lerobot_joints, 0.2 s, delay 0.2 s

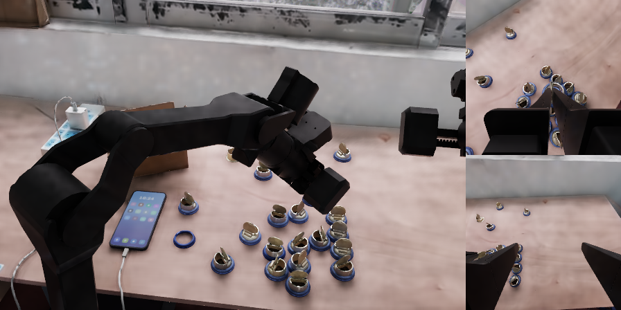R joints 0 69 75 -45 0 -1, 350 -230 279, 77 0 -64, 0 -100 1, 85. L joints -33 97 78 -30 6 10, 375 -34 159, 48 -44 -76, -70 -71 -4, 1. Camera -197 -1 623, 79 14 -59, 18 -98 0
{"right_j1.pos": -0.4, "right_j2.pos": 69.5, "right_j3.pos": 74.9, "right_j4.pos": -45.3, "right_j5.pos": -0.3, "right_j6.pos": -0.5, "right_grip.pos": 99, "left_j1.pos": -32.8, "left_j2.pos": 97.0, "left_j3.pos": 77.9, "left_j4.pos": -30.3, "left_j5.pos": 6.2, "left_j6.pos": 10.3, "left_grip.pos": 1}

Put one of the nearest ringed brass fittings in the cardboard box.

{"right_j1.pos": -0.4, "right_j2.pos": 69.5, "right_j3.pos": 74.9, "right_j4.pos": -45.3, "right_j5.pos": -0.3, "right_j6.pos": -0.5, "right_grip.pos": 99, "left_j1.pos": -14.3, "left_j2.pos": 112.1, "left_j3.pos": 102.5, "left_j4.pos": -41.7, "left_j5.pos": 5.2, "left_j6.pos": -0.1, "left_grip.pos": 0}
